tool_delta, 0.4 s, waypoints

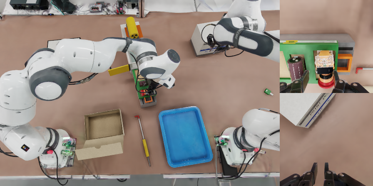R 406 798 557, 0 100 0, 79 0 -61, 15. L 28 929 372, -30 95 -6, 22 1 -97, 48. Camera 1053, -1 94 35, 100 1 0

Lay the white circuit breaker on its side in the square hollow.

R500500500500500500499 L454484434495498497530
